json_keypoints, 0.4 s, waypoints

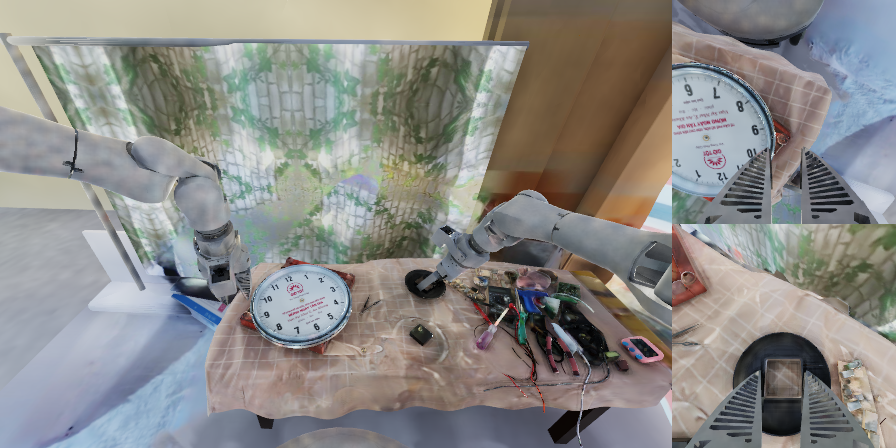R 668 -271 43, 34 26 -90, 60 -80 0, 53. L 504 270 152, 19 7 -98, -34 94 0, 39. Base. Camera 41 26 674, 84 0 -55, 0 -100 1
{"right": {"points": [627.6, -302.1, 151.6, 646.2, -241.5, 43.3, 690.5, -299.8, 43.1]}, "left": {"points": [482.0, 262.2, 270.0, 494.3, 297.8, 152.4, 514.5, 242.6, 152.5]}, "base": [0.0, 0.0, 0.000]}

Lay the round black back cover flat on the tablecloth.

{"right": {"points": [627.2, -301.1, 136.4, 646.7, -241.8, 28.1, 688.7, -297.2, 27.7]}, "left": {"points": [482.0, 262.2, 269.9, 494.0, 298.4, 152.3, 514.7, 242.0, 152.3]}, "base": [-0.1, 0.0, 0.000]}
